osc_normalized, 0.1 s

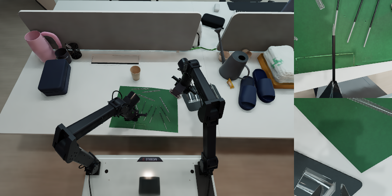R 425 -201 109, -1 4 -100, 70 72 2, 22. L 250 80 107, 15 -23 -96, -14 -97 21, 2. Camera -102 11 958, 49 0 -87, 0 -100 0

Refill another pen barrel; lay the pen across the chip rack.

[-0.017, 0.085, 0.007, 0.001, -0.003, 0.120, 0.49, -0.007, -0.002, 0.006, -0.020, 0.013, -0.105, 1.00]
